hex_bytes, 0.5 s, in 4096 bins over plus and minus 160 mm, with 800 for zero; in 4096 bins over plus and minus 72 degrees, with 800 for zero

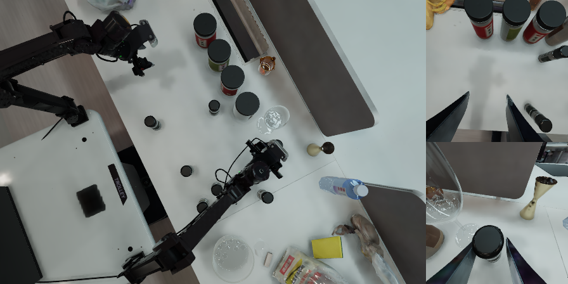R 223 860 59, 67 44 60, 67 0 -75, 36. L -220 753 351, 44 87 22, 45 0 -89, 59. Camera 948, 0 100 9, 100 0 0

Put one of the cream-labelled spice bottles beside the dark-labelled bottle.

7E68017FF8047F28096FD8008008008008008004DC
